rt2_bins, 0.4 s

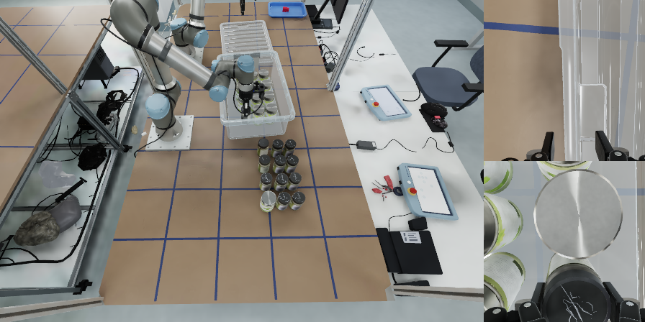R 443 -296 101, -1 0 -100, 0 -100 0, 58. L 432 801 97, 0 -1 -100, 9 -100 1, 44. Camera 427 -1133 997, -1 50 -87, 100 -1 -2

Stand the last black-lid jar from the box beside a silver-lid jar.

0 128 128 151 128 127 128 206 128 128 128 128 128 128 126
